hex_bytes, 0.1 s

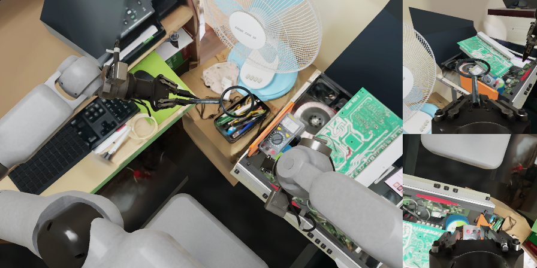R 181 989 169, -1 98 19, -90 -9 43, 30. L -16 964 348, 89 45 -3, -3 0 -100, 12. Camera 1173, 0 97 26, 100 0 0

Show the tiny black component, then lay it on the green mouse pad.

810864885865816946A787AE77A6D98657FF7CAFFF
